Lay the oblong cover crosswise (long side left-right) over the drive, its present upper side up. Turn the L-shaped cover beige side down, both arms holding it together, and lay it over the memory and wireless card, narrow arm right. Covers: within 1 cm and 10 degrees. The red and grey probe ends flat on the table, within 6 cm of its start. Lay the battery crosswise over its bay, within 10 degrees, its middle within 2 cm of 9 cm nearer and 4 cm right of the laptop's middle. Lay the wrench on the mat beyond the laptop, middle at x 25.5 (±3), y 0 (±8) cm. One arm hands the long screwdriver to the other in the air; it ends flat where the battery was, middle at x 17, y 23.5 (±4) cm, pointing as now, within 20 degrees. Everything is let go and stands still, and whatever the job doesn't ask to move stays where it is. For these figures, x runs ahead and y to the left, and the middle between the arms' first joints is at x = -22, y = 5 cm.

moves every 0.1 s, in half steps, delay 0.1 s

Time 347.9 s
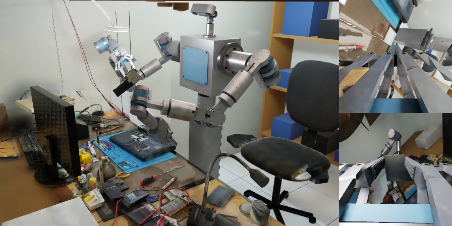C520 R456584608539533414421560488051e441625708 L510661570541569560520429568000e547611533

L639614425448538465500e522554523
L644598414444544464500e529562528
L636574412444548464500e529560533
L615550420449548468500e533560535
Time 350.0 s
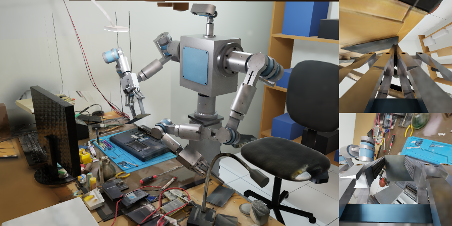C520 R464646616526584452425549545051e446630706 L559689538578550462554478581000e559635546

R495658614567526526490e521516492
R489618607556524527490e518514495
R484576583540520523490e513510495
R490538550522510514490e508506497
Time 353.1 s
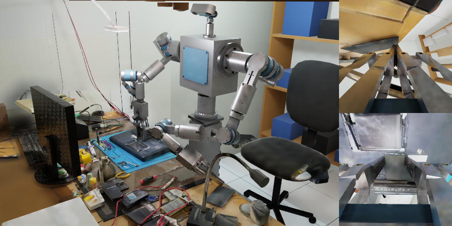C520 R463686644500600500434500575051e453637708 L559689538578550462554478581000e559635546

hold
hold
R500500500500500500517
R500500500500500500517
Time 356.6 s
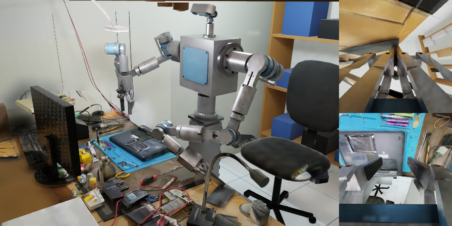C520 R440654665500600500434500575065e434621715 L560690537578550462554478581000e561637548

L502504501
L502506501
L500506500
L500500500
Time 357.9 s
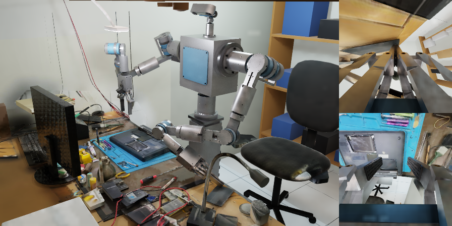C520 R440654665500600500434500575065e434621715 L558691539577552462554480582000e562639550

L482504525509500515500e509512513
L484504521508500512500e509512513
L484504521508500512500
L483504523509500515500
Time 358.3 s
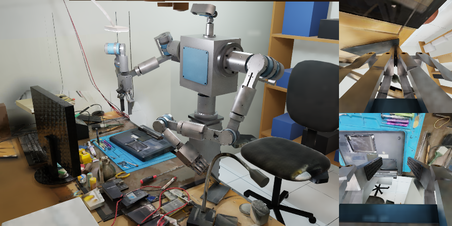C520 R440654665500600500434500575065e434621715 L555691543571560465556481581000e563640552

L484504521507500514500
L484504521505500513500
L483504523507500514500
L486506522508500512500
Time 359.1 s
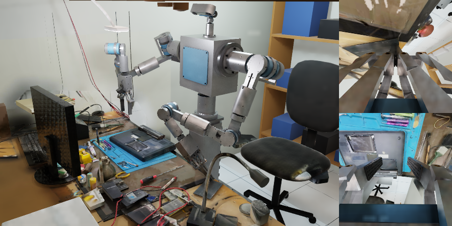C520 R440654665500600500434500575065e434621715 L548691551558576470559485579000e565642554

L481506527508502512500
L482506525506502511500e502498495
L482506525508500512500e501498492
L500500500500500500500
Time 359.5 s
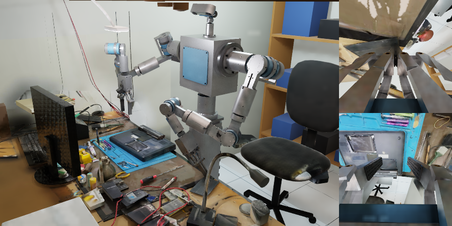C520 R440654665500600500434500575065e434621715 L545691555552581473561487578000e566643555

L500500500500500500500
L497508507504498506500
L503502497
L500500500
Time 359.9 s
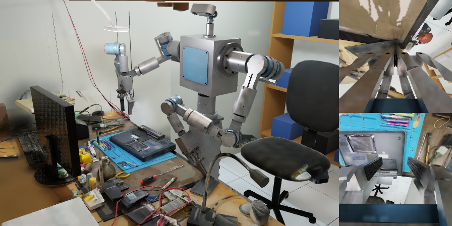C520 R440654665500600500434500575065e434621715 L544692556550583474561488578000e566643554

L499498502
L499496502
L499496502
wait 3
L505498494
L509496489
L509500491
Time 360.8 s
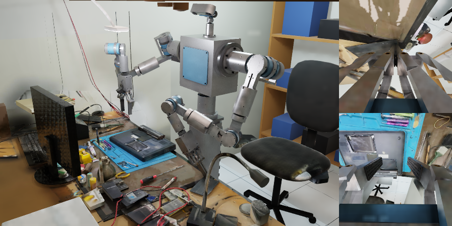C520 R440654665500600500434500575065e434621715 L545691556550583475561487578000e566643554

L508504493
L503506497
L500508500
L492504507503502503500e496494489
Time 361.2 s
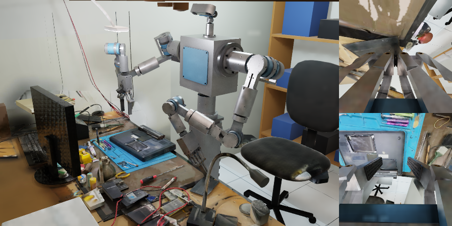C520 R440654665500600500434500575065e434621715 L546691554550583475561487578000e568643552

L484502517504502506500e492494494
L484502517
L483502519502500505500
L481502522504500506500
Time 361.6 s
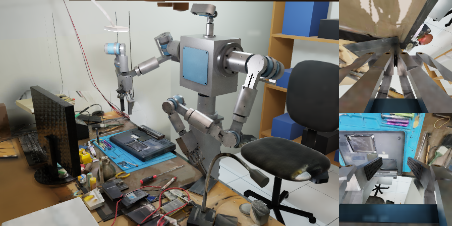C520 R440654665500600500434500575065e434621715 L544692556548584475561488578000e567642552

L485502518504500506500
L484502517504500506500
L479502521504500506500
L483500519
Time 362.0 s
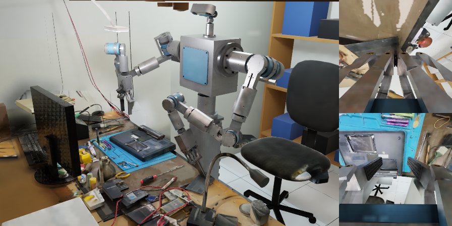C520 R440654665500600500434500575065e434621715 L540692560544587477562489578000e565642553

L483502519502500505500
L482502520504500506500e493494497
L484502517504500506500e494494493
L483502519504500506500
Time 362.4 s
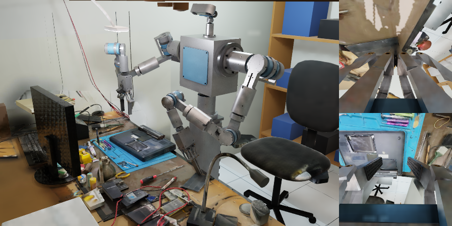C520 R440654665500600500434500575065e434621715 L537692564541589479562490578000e563642555

L482502520504500506500
L484500517
L486502516502500505500
L485502518502500505500
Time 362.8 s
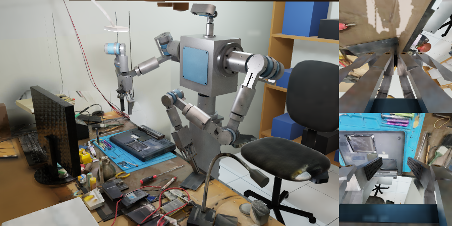C520 R440654665500600500434500575065e434621715 L533692567538591480562491578000e562641555

L486502516503500503500
L487502514
L494486508
L498472504
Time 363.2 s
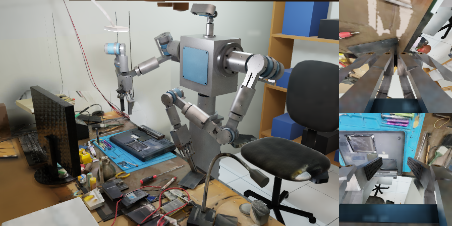C520 R440654665500600500434500575065e434621715 L531692570536592482563491577000e561641556

L498480499509514504500e499492478
L496492498517526506500e508490458
L497494497517528506500
L496494498517528506500
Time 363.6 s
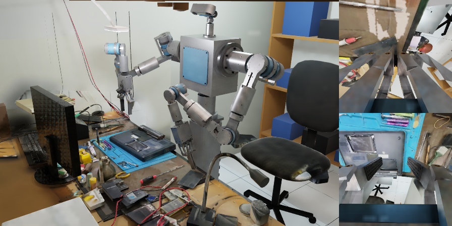C520 R440654665500600500434500575065e434621715 L530688571531594486572486568000e562640552

L497496497517528506500
L497494497517528506500
L496494498518528504540
L496494498518528504540
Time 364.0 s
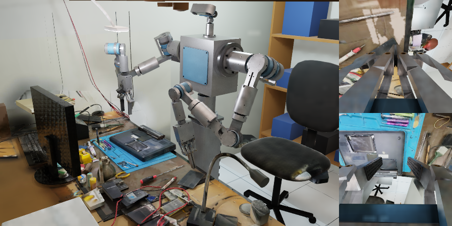C520 R440654665500600500434500575065e434621715 L530687570525596492586481547004e565638545

L496494498517528506540
L497494497517528506540
L497494497520528505540
L496496498520526505539
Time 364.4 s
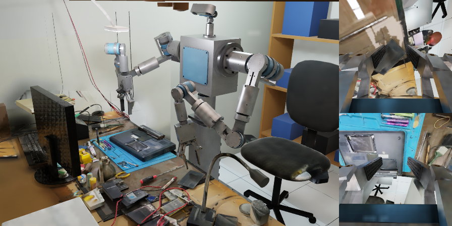C520 R440654665500600500434500575065e434621715 L529686570521598501595479523062e568637539

L498498499509514504524
L500498500500502500511
hold
hold
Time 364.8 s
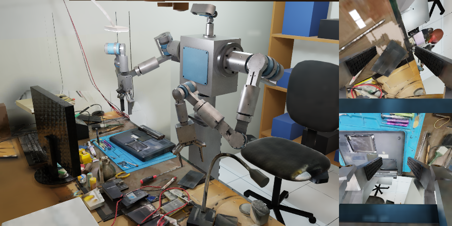C520 R440654665500600500434500575065e434621715 L528686570520598506597480514092e570636536

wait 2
L501502498502502501500e504500495
L502508496504508500500e508496488
L504514495510516498500e511492481
L507516494513524499500e517488473
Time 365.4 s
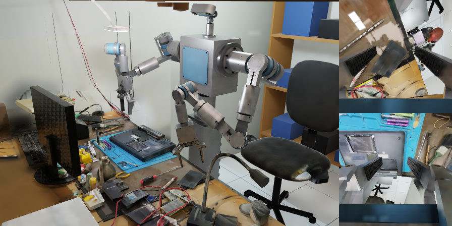C520 R440654665500600500434500575065e434621715 L529687570521598507597479508092e571635534

L508520493516528498500e522484466
L509522491520530500500e524482462
L508522488523530502500e530478459
L506520487523530504500e530476459
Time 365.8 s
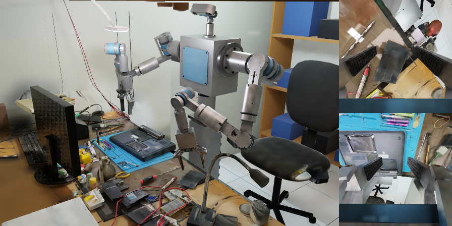C520 R440654665500600500434500575065e434621715 L531691569524596516596479483092e576631527

L503516484524528506500e530474459
L501514483523524508500e532472459
L499512482520520509500e529474465
L496508480517518510500e527476470
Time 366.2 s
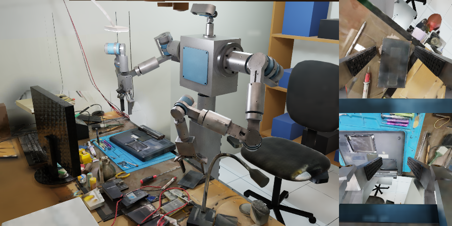C520 R440654665500600500434500575065e434621715 L531695566524593527591488460092e581626519

L495504482515514511500e522480475
L495502487509510509500e517484481
L497502492505506504500e507490490
Le504496495
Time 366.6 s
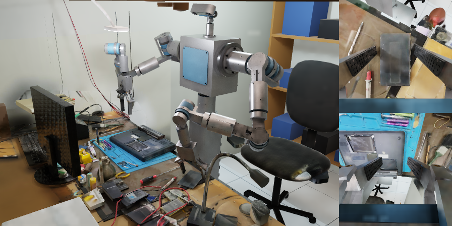C520 R440654665500600500434500575065e434621715 L530696562521592534587498451092e586622514

hold
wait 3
L498502499
L498504499
L498504499502498501500
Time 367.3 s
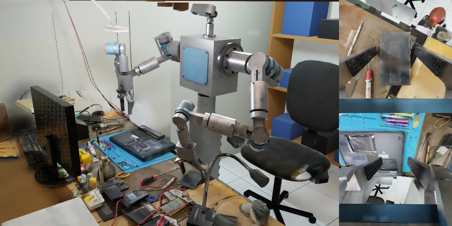C520 R440654665500600500434500575065e434621715 L530696562521592534587499450092e586622514

L499504502
L499504502
L498504499500498500500
L500504500
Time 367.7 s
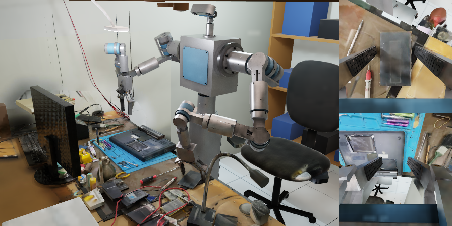C520 R440654665500600500434500575065e434621715 L530697562520591535587500451092e586622514

L500506500
L500506500
L500500500
hold
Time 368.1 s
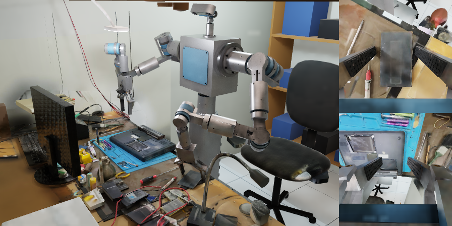C520 R440654665500600500434500575065e434621715 L530697563520591536588500452094e587622514

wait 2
L500500500500500500494
L500496500500500500494
L500494500500500500488
L500496500500500500489
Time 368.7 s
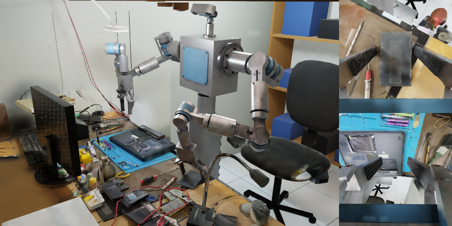C520 R440654665500600500434500575065e434621715 L530697562520591535587500452089e587622514

L500498500500500500488
L499500502500500500488
L497500501500498500488
L499500502500498500488
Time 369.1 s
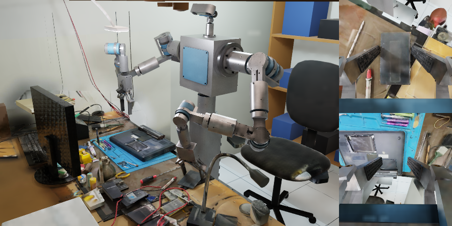C520 R440654665500600500434500575065e434621715 L530696562520591535587499451080e586622514

L499500502500500500488
L499502502500500500494
L500500500500500500494
L500500500500500500494
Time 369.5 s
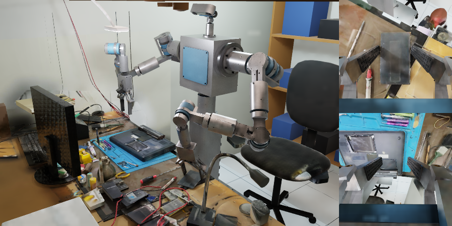C520 R440654665500600500434500575065e434621715 L530696562520592535588499452079e586622514

L500502500500500500504
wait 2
L500476500
L500452500
L500470500
L500494500
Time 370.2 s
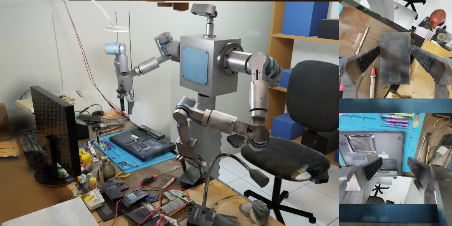C520 R440654665500600500434500575065e434621715 L529691563519592535588500452079e585620513

hold
hold
L476476529496484494500
L455452556494468489500
L446442566494468489500
